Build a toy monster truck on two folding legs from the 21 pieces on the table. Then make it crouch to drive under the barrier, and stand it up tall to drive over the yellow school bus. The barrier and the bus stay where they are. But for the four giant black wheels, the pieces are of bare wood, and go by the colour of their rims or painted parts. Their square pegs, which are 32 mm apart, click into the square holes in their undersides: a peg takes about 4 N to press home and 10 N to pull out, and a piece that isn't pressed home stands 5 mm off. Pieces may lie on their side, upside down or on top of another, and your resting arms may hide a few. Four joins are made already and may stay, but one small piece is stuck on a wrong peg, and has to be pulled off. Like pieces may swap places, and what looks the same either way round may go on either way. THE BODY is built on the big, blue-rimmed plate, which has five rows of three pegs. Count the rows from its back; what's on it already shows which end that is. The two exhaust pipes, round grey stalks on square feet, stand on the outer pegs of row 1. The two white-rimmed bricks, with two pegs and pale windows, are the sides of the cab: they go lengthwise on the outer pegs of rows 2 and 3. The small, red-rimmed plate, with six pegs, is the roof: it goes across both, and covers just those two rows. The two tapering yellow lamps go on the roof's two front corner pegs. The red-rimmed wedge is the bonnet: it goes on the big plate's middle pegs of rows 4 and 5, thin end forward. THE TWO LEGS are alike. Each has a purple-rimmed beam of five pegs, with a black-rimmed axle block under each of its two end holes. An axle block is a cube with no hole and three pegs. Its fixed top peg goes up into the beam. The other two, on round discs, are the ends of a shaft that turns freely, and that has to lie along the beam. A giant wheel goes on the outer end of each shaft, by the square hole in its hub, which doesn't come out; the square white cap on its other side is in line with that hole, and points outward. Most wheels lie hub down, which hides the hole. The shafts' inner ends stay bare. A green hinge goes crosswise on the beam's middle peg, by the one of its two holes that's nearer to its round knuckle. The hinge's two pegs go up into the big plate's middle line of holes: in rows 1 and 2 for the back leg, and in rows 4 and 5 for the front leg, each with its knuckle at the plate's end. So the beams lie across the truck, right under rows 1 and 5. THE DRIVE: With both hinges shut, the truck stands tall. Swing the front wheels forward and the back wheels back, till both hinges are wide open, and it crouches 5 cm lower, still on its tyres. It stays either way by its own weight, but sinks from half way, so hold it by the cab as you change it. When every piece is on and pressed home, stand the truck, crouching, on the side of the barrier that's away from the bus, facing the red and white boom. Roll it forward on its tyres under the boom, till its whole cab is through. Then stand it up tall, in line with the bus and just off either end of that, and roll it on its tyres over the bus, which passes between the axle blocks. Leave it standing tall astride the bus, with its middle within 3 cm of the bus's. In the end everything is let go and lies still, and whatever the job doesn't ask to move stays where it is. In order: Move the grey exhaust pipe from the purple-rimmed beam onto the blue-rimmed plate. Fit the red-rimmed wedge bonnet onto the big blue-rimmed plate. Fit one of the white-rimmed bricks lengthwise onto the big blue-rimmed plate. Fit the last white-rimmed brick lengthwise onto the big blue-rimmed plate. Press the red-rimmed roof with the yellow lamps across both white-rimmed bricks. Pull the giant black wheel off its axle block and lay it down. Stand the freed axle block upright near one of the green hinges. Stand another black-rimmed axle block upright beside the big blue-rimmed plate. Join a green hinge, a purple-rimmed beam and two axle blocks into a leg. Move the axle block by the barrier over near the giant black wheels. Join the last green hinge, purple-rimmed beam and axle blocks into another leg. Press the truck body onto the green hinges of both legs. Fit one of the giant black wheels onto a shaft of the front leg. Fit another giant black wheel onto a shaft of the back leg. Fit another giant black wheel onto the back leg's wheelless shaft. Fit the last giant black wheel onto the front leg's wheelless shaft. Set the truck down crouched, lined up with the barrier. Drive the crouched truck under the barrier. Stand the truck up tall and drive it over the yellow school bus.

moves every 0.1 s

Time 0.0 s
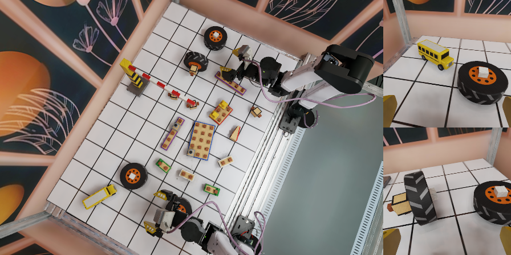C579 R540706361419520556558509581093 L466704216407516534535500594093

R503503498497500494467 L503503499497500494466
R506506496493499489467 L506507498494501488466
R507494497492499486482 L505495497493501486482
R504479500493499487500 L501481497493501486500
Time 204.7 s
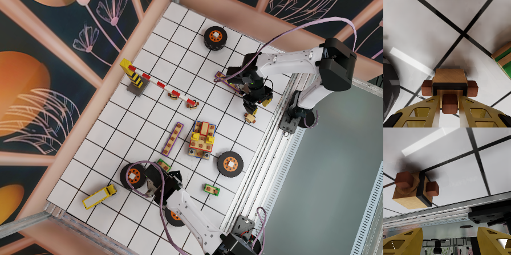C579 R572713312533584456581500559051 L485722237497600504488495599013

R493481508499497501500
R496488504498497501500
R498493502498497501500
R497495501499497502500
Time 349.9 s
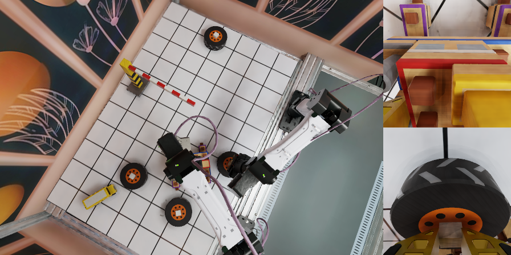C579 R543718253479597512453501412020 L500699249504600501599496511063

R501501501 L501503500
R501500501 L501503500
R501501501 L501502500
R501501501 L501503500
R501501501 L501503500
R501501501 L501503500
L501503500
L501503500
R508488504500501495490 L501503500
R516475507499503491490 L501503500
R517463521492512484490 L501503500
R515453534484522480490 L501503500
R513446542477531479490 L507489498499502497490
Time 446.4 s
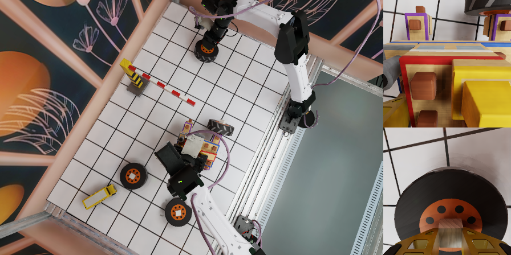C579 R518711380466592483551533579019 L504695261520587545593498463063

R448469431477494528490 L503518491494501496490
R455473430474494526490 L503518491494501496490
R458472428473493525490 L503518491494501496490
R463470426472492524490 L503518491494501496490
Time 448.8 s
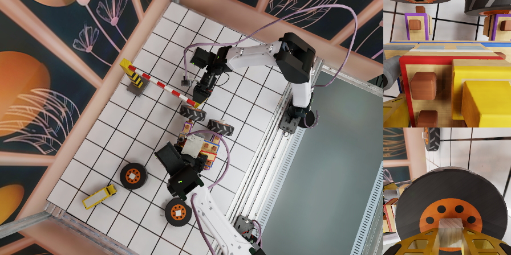C579 R506706312455537418514593534020 L504695261520587545593498463063

R498498501 L503518491494501496490
R498499501 L503518491494501496490
L503518491494501496490
L503518491494501496490
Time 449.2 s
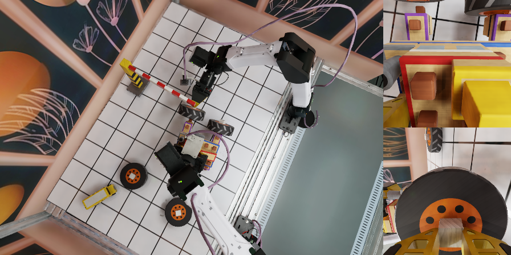C579 R505705313455536418513593534020 L504695261520587545593498463063

R501503500 L503518491494501496490
R501503500 L503518491494501496490
R501503500 L503518491494501496490
R501503500 L503518491494501496490
R501503500 L503518491494501496490
R501503500 L503518491494501496490
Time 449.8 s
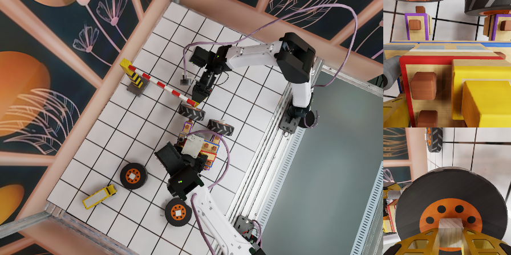C579 R505705313455536418512593535020 L504695261520587545593498463063

R500503500 L503518491494501496490
R500503500 L503518491494501496490
R500503500 L503518491494501496490
R500503500 L503518491494501497490
R502508499498502501490 L503518491494501497490
R503514499497503502490 L503518491494501496490
R504514498497503501490 L503518491494501496490
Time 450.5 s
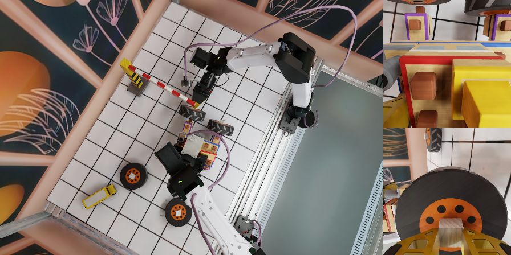C579 R506707312454535418512593534020 L504695261520587545593498463063

R501508498497502501490 L503518491494501496490
R497500500499502503490 L503518491494501496490
L503518491494501497490
L503518491494501496490
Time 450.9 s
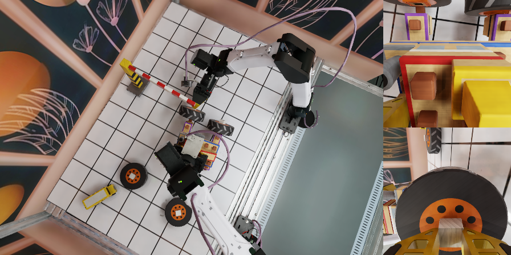C579 R505708312453534419511594533020 L504695261520587545593498463063

R502502499 L503518491494501496490
R503502498 L503518491494501497490
R502501499 L503518491494501496490
R501498499 L503518491494501496490
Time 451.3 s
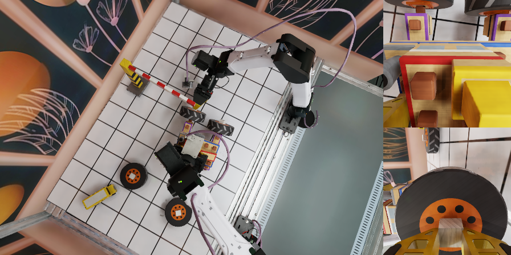C579 R506710312453534419512594532020 L504695261520587545593498463063

R499496500 L503518491494501496490
R500496500 L503518491494501496490
R500496500 L503518491494501497490
R500496500 L503518491494501497490
R500496500 L503518491494501496490
R500497500 L503518491494501496490
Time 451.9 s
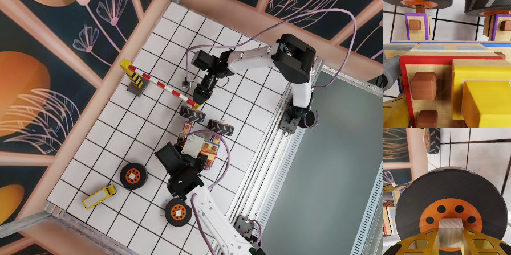C579 R506709312452533419512594532020 L504695261520587545593498463063

R500497500 L503518491494501496490
L503518491494501497490
L503518491494501497490
L503518491494501496490
L503518491494501496490
R501500496500499499490 L503518491494501497490
R501499493500498499490 L503518491494501497490
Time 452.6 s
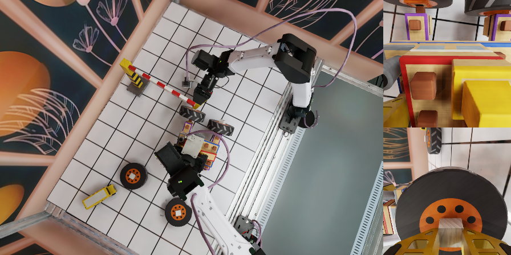C579 R506709312452533419511594532020 L504695261520587545593498463063

R501499493 L503518491494501496490
R501499496 L503518491494501497490
L503518491494501497490
L503518491494501497490
L503518491494501496490
L503518491494501497490
L503518491494501497490
L503518491494501497490
R500503494499499499490 L503519491493501496490
R500506490498498498490 L504520490493501496490
R501508483498497497490 L504522490492501496490
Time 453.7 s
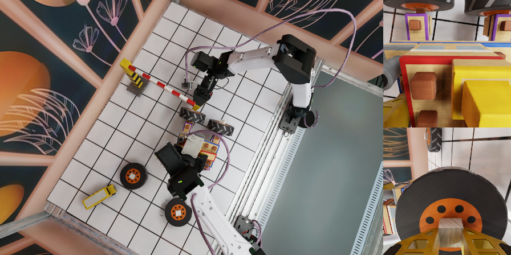C579 R506709310453534418511594532020 L504695261520587545593498463063

R503511477496496495490 L504524489492501496490
R505512475495495494490 L504526489491501496490
R507514472495494494490 L504528488491501496490
R508513474495494494490 L504528488491501496490
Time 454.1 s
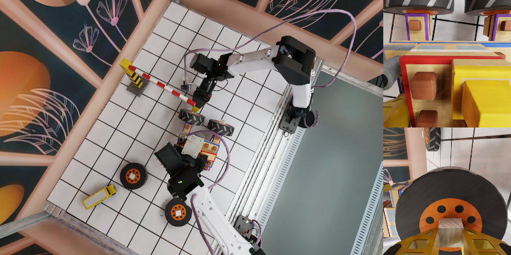C579 R505709309454535418512594533020 L505695261520587545593497463063

R509512476494494494490 L504528489491501496490
R505508489496497497490 L504522491492501496490
R500503501497501500490 L503517492494501497490
R500503501 L503517492494501497490
R501504499497500499490 L503518492494501497490
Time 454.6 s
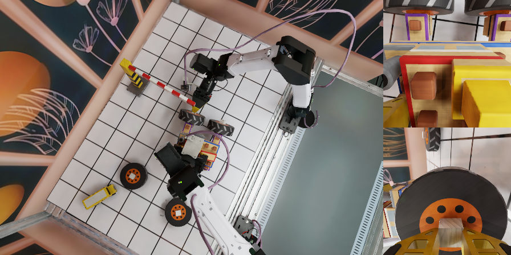C579 R505709309454535418512594533020 L505695261520587545593497463063

R501504499 L503518492494501497490
R501504499 L503518492494501497490
R501504499 L503518492494501497490
R501504499 L503518492494501497490
R501504499 L503518492494501497490
R501504499 L503518492494501497490
R501503499 L503518492494501497490
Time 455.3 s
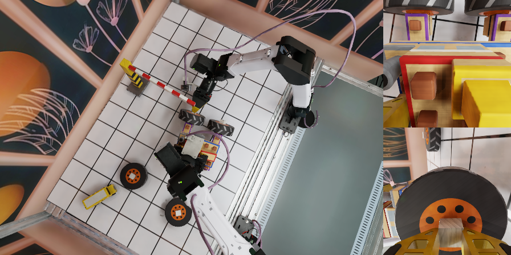C579 R505709309454534418512594532020 L505695261520587545593497463063

R501503499 L503518492494501497490
R501503499 L503518492494501497490
R501503499 L503518492494501497490
R501503499 L503518492494501497490
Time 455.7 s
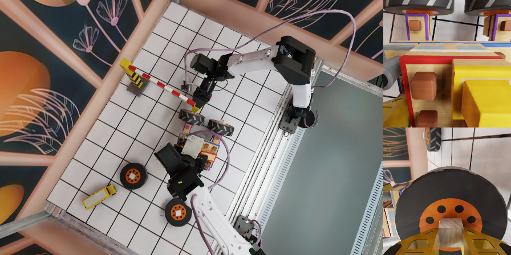C579 R505709309454534418512594532020 L505695261520587545593497463063

R501503499 L503518492494501497490
R501503499 L503518492494501497490
R501502499 L503518492494501497490
R501502499 L503518492494501497490
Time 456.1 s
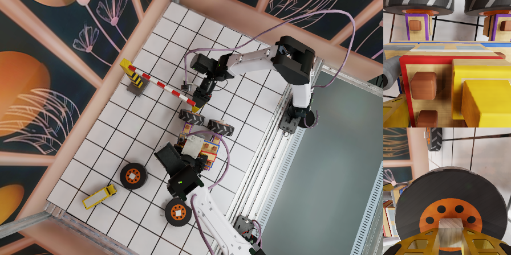C579 R505709309454533418511594531020 L505695261520587545593497463063

R501502499 L503518492494501497490
R501502499 L503518492494501497490
R501502499 L503518492494501497490
R501502499 L503518492494501497490
R501502499 L503518492494501497490
R501502499 L503518492493501497490
R501502499 L503518492493501497490
L503518492494501497490
R500501499500500499517 L503518492494501497490
R500501499500500500517 L503518492494501497490
R500502500501500500513 L503518492493501497490
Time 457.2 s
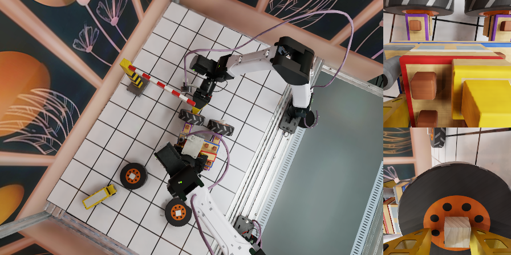C579 R506709307455530416511595529035 L505695261520587545593497463063

R498504505503502500500 L503518492493502497490
R501502511503502499500 L503518492493502497490
R504500516503502499500 L503518492493501497490
R509496525503502500500 L503518492493501497490
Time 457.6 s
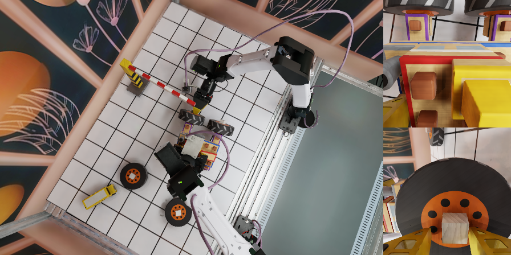C579 R507709307457531415513595528036 L505695261520587545593497463063

R511490533504502502500 L503518492493501497490
R507487533504501504500 L503510499494501499490
R505486528504500505500 L504502507494501502490
R503491516504499504500 L504503512489500503490
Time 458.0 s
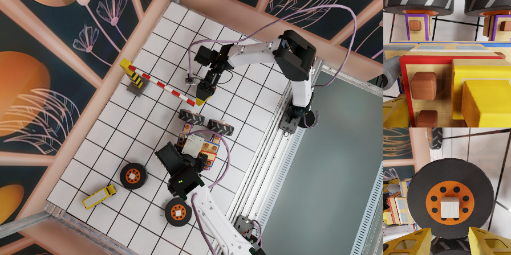C579 R510707316455532417513595529036 L505695262520588543593497463063

R502495509503499503500 L505505516485500505490
R500496507503500503500 L504505514487500504490
R497496508503500503500 L503503510489500503490
R496495508503500504500 L501502505493500502490
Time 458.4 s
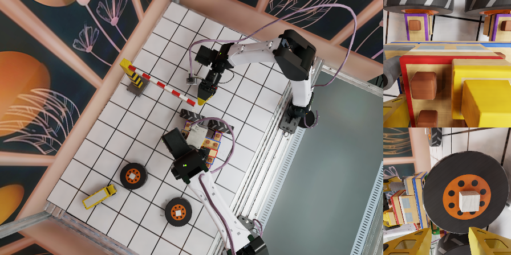C579 R511707316456532416514595528036 L506695266516593533593497463063

R496495508503500504500 L501502504496500501490
R496496506503500504500 L500502503
R497497506503501502500 L500502503
R499499505 L500502503
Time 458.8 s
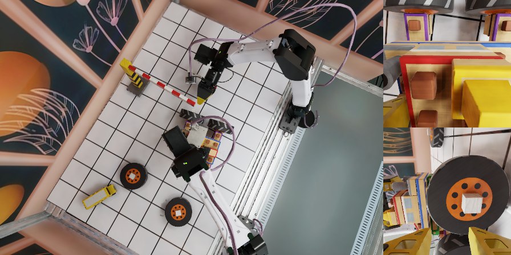C579 R510706317455531416511595530036 L506695266516594532593497464063

R499499503 L500502503
R499499502 L500502503
L500502503
L501502502
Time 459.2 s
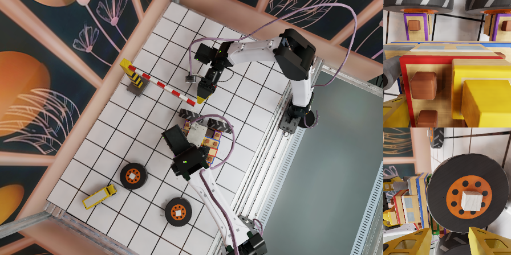C579 R510706317455532417511595530036 L506695267515594531593497464063

L501502501
L502502501
L502502501
L502502501
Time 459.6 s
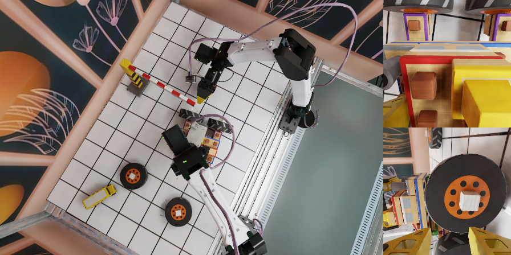C579 R510707317455533417511594531036 L506695267515594531593497464063

L502502501
L502502501
R500498500 L502502501
R514493503505497501540 L500501500500501500517
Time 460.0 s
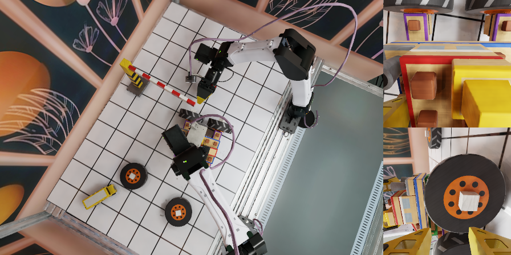C579 R510707317455533417512594531045 L506695267515594531593497464064

R528489506511495502540 L499500499500500500517
R547484512517491506529 L500500499500500500514
R560480516521487509508 L502501497
R569479511522481511505 L505489488497501496500
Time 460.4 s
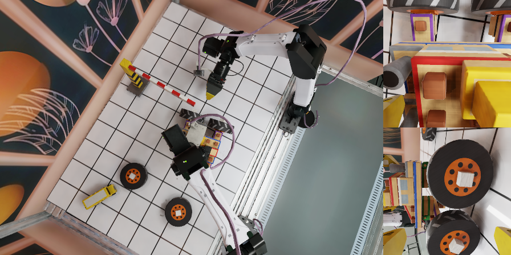C579 R519702322456542420506590544083 L505695267514594532594498465079

R575482504522477510500 L508477478494502495500
R568479487524470509500 L499457474498497497500
R560475475525466509500 L490441471501493501500
R544473462527464510500 L465447470504478502500
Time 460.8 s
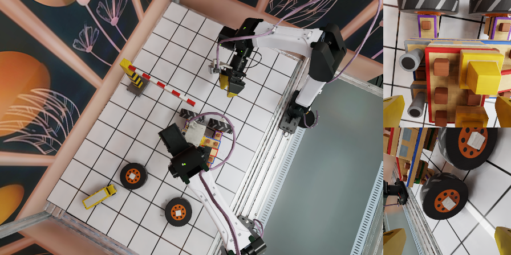C579 R537693322468559426479572567083 L503686266513594532595498468079

R530471455528464511500 L443455469505464503500
R514466451530466515500 L432476466501455501460
R504463452530469518500 L430491467498452500460
R495461453529470520500 L434509467495453496478
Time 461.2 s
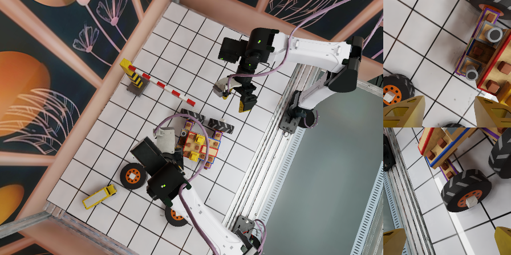C579 R539680305480575438442542570083 L483679260496593537600500510040

R489461455528470521500 L436523465492452493500
R472468458526472519500 L438528460491452492500
R460475462524474517500 L441527456491452493500
R446497467521477511500 L447528452490454493500
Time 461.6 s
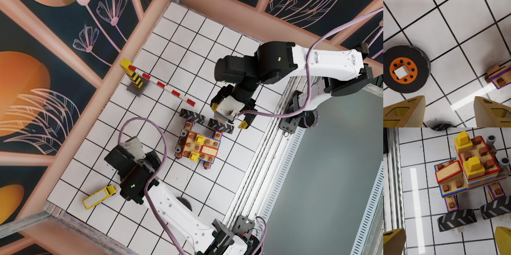C579 R529663288474582450416506554083 L463690254489596526584495554040

R439519471520480506500 L451529450489456492500
R446536475518483500500 L461531454488463491500
R454542476516485498500 L469533457487470489500
R469544480514488495500 L482528468490481490500
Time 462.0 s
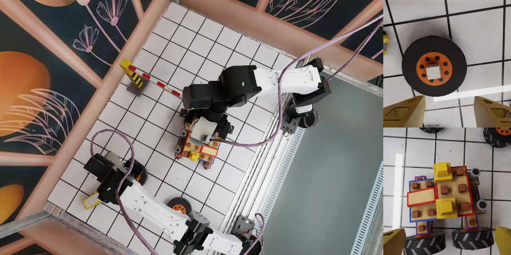C579 R509670278477588458408495539083 L446702247489598515560495580040

R480546483512491492500 L490522478493489492500
R488543488508493491500 L500514483495495494500
R492539490505495492500 L502506487497498497500
R497529494504497493500 L502500487497499499500
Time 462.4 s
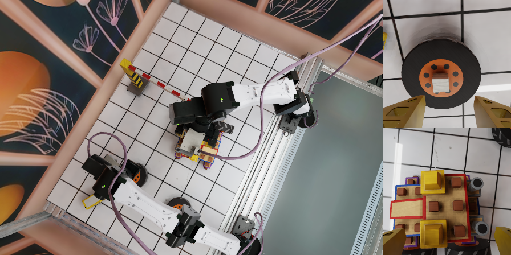C579 R504679274483591462406497535083 L445710246495599510555494584040

R499520496503497495500 L502498487
R500516496503497496500 L498489489
R501515496503497496500 L497486490
R502517497503497496500 L497484490
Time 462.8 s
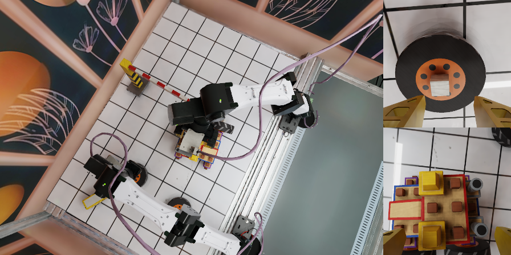C579 R504679274483591462406497534083 L445713245497600509555494584040

R502518497503497496500 L498484489
R502517497502498496500 L499484490
R501515498502499496500 L499485491
R500511500 L498486495
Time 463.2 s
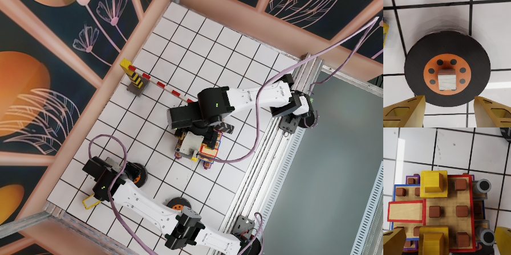C579 R504682273487592464405500532083 L445710243495600508554496584040

R500505501 L499492498
hold
R501496500
R501496500
R501496500
R501496500
R501496500
R501496500
R501496500
R501496500
